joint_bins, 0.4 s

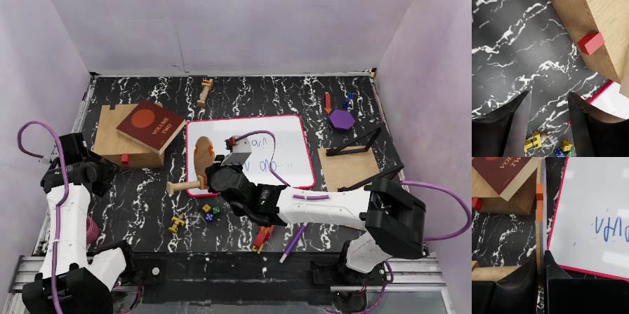R joints 70 89 53 11 40 44, 237 77 177, 84 43 -33, 28 -87 -41, 5. L joints 17 55 45 -47 -2 -46, 231 356 140, 51 19 -84, 79 -48 38, 42. Camera -168 12 930, 51 -1 -86, 0 -100 1

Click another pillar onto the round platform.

120 83 89 145 90 124 0 157 139 122 153 125 182 136
